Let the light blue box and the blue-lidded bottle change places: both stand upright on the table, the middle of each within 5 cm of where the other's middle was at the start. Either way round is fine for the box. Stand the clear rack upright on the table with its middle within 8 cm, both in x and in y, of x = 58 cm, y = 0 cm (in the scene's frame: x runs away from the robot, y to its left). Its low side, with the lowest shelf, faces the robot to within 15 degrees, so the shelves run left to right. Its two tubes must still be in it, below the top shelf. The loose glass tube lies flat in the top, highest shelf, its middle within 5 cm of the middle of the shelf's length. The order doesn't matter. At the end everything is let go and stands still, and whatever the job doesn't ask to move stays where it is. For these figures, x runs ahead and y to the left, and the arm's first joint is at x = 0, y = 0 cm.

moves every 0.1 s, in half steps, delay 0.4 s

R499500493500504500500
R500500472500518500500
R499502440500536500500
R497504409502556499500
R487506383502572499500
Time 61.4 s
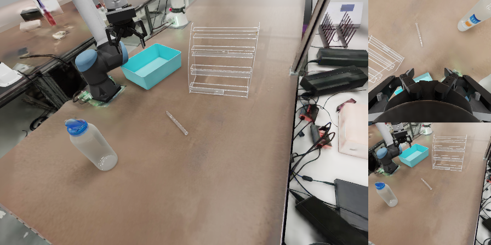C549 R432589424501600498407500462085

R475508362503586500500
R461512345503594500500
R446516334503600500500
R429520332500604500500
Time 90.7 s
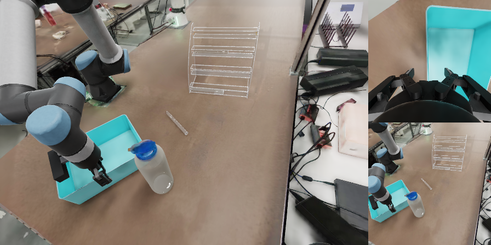C549 R411640320494599509445489583085

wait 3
R513478497498504501500
R543422495496512501500
R581348500493522498500
R607292515492530496500
R611272535491532495500
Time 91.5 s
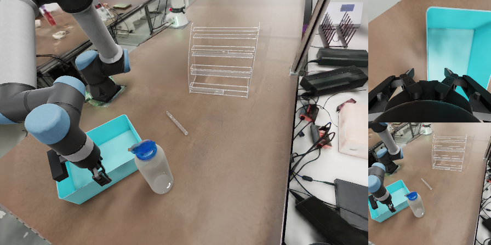C549 R411639320495599509445489583085

R594296549492528496500
R561358545495520497500
R528434524499510498500
R508484506
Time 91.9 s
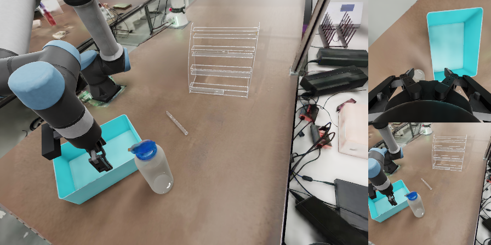C549 R425611321497600506457493590085

hold
hold
hold
R526514484500502500500
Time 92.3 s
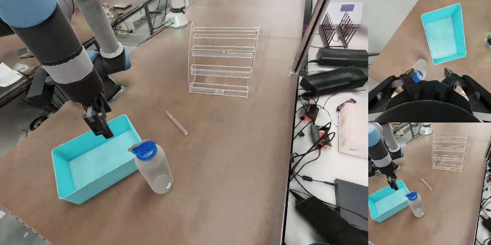C549 R436587327499600503468497595085

R580540456497512500500
R632566433494520500500
R624566443493520498500
R569540471496510498500
R519514492
hold
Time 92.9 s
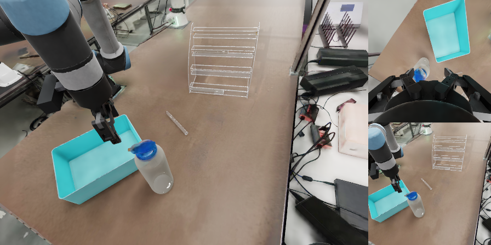C549 R444591323499600502472498596085

hold
hold
hold
hold
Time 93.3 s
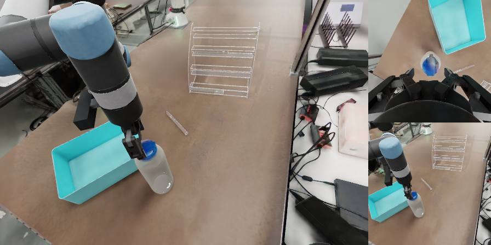C549 R456598317500600500478500598085

R500510503
R499520508
R499528508
R499528508
R500526506
R498526504
R500518503
R500518503
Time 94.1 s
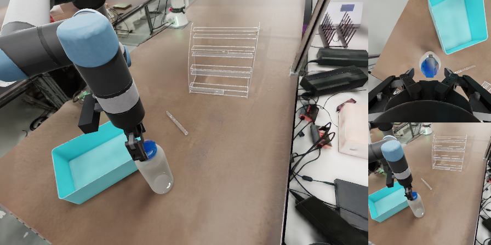C549 R456602318500600500478500598085

R498520504
R497522503
R497520503
R498516501
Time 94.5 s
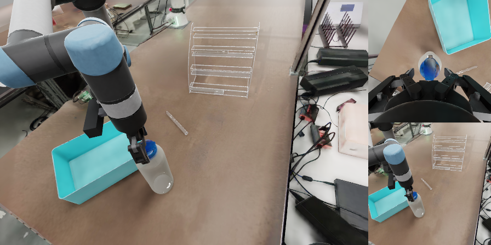C549 R456605318500600499478501598085

R497514503
R497510503
R497506503503500500460
R498502501503500500460
